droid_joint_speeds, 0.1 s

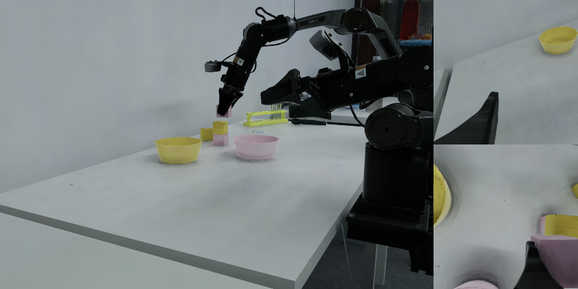R joints 32 127 -110 -11 56 23, 473 -42 109, 38 7 -92, 20 -98 0, 32. L joints -5 0 -1 4 22 13, 180 290 171, 96 -4 -28, -13 -94 -30, 100. Camera -63 967 245, 47 -86 -20, -88 -48 0

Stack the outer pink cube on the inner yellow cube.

[-0.05, -0.02, 0.08, -0.03, -0.08, 0.06, 1.00, 0.00, 0.00, 0.00, 0.00, 0.00, 0.00, 0.00]
